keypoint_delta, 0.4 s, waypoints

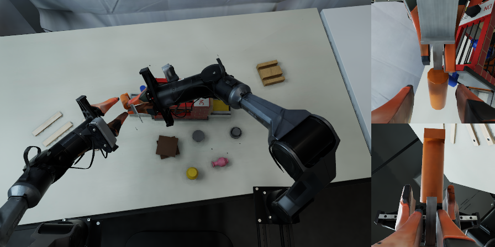R -119 639 271, -92 35 -15, 37 73 -57, 9. L -162 655 269, 58 29 76, 36 74 -57, 39. Camera 869, 2 94 33, 100 -2 0

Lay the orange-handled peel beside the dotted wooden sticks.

R500500500503506495497494505 L514509518502504495499499502
